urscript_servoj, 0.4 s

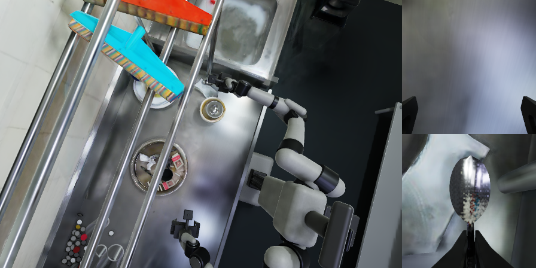R joints 9 56 20 -108 20 59 -28, 448 -509 40, 52 -12 -85, 13 -97 22, 7. L joints -39 87 -48 -132 8 37 -52, 381 268 122, 13 -13 -98, -98 -16 -10, 90. Camera 420 -110 1081, 2 -8 -100, -95 -31 0
servoj([0.1491, 0.9780, 0.3534, -1.8840, 0.3515, 1.0223, -0.4857]) # right
rq_move(235) # right
servoj([-0.6776, 1.5240, -0.8380, -2.3117, 0.1477, 0.6508, -0.9079]) # left
rq_move(1) # left

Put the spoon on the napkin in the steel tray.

servoj([0.0054, 1.0623, 0.3541, -1.9884, 0.4074, 1.2207, -0.5454]) # right
rq_move(255) # right
servoj([-0.6814, 1.5177, -0.8311, -2.3008, 0.1489, 0.6525, -0.9260]) # left
rq_move(0) # left
